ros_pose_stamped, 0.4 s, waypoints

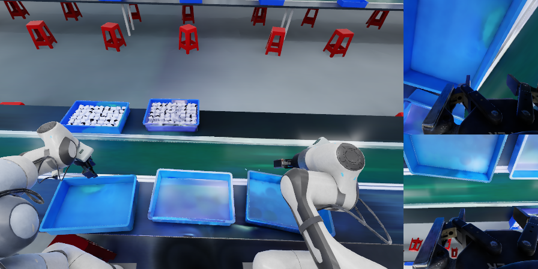R 349 -402 393, 49 1 -87, 2 100 2, 88. L 443 487 200, 7 -10 -99, 90 44 2, 71. Camera -100 -37 1078, 67 -2 -74, -1 -100 2
right_pose: {position: {x: 0.3492, y: -0.4018, z: 0.3928}, orientation: {x: 0.010, y: 0.967, z: 0.006, w: 0.255}}
right_gripper: {position: 0.0880}
left_pose: {position: {x: 0.4433, y: 0.4870, z: 0.2004}, orientation: {x: 0.526, y: 0.848, z: -0.025, w: 0.057}}
left_gripper: {position: 0.0710}

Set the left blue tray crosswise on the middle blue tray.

left_pose: {position: {x: 0.4747, y: 0.5076, z: 0.1474}, orientation: {x: 0.640, y: 0.767, z: -0.027, w: -0.004}}
left_gripper: {position: 0.0715}
